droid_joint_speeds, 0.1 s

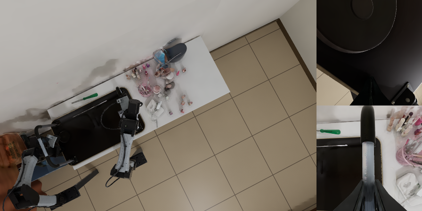R joints -36 92 100 -73 -22 -31, 328 -414 261, 53 7 -84, 1 -100 -8, 15. L joints -12 110 69 -54 27 23, 294 112 23, -17 -42 -89, -51 -74 44, 0. Camera 161 -524 1466, 8 -5 -100, -44 -90 1

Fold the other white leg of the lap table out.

[0.00, -0.05, -0.08, 0.07, -0.02, 0.01, 0.89, 0.02, 0.00, 0.00, -0.01, 0.00, 0.02, 1.00]
